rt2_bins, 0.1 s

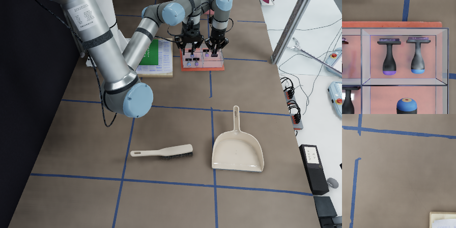R 455 -216 216, 0 -1 -100, -100 -9 0, 38. L 611 -62 95, 0 -1 -100, 100 9 0, 14. Camera 417 -1132 1000, -3 57 -82, 100 6 1

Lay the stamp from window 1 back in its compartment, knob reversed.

0 128 128 128 128 128 128 145 128 128 122 128 128 128 255
